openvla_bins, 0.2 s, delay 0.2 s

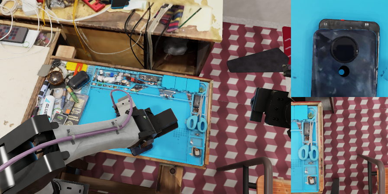R 290 20 506, 9 -11 99, 98 17 -7, 90. L -51 88 758, -22 -6 97, 90 -41 17, 90. Camera 798, 0 -38 -93

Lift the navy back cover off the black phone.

128 128 128 128 128 128 255 127 130 133 128 129 129 255
